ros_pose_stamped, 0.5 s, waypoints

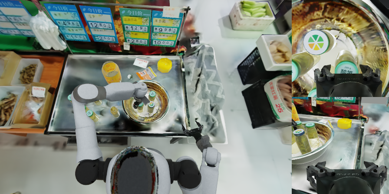R 307 -340 192, 80 22 -55, 27 -96 0, 102. L 460 21 116, 0 0 -100, -67 74 0, 80. Camera 43 -29 1297, 38 0 -92, 2 -100 0
right_pose: {position: {x: 0.3071, y: -0.3400, z: 0.1916}, orientation: {x: -0.872, y: -0.120, z: -0.470, w: 0.064}}
right_gripper: {position: 0.1018}
left_pose: {position: {x: 0.4596, y: 0.0209, z: 0.1159}, orientation: {x: -0.360, y: 0.933, z: -0.001, w: 0.002}}
left_gripper: {position: 0.0796}

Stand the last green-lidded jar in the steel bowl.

left_pose: {position: {x: 0.4480, y: 0.0367, z: 0.2160}, orientation: {x: -0.357, y: 0.934, z: 0.001, w: 0.002}}
left_gripper: {position: 0.0884}
